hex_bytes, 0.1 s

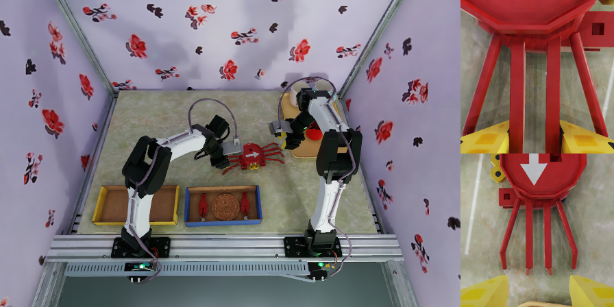R 221 847 559, -41 91 -9, -19 1 98, 44. L -8 920 513, 39 92 8, 20 0 -98, 29. Camera 949, 1 86 51, 100 -1 0

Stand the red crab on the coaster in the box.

7F780181E7F47FF8048687FC7FD80A800800800CD0
